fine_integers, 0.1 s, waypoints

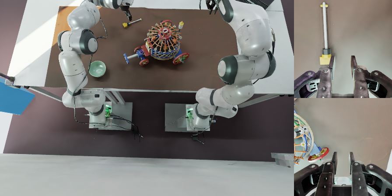R 543 -371 375, -2 -5 -100, 2 -100 5, 24. L 713 183 122, 6 -17 -98, -88 -47 3, 31. Camera -219 11 1142, 25 1 -97, 3 -100 0
54339,-37130,37546,30927,285,-305,2377,71307,18312,12177,25904,-15445,2143,3072

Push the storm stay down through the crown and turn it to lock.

54355,-37075,37589,30902,237,-251,2312,74584,18984,8823,26041,-16080,1930,3085
